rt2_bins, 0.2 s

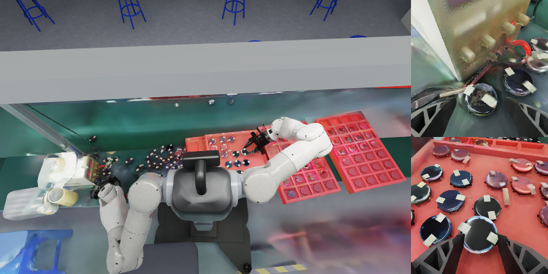R 297 -276 102, -21 68 -71, 95 30 0, 37. L 162 578 34, 47 53 -71, 74 -67 0, 57. Camera -195 0 1253, 46 -3 -89, -6 -100 0

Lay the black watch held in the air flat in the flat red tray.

0 128 128 125 128 128 128 255 129 129 125 128 126 128 95
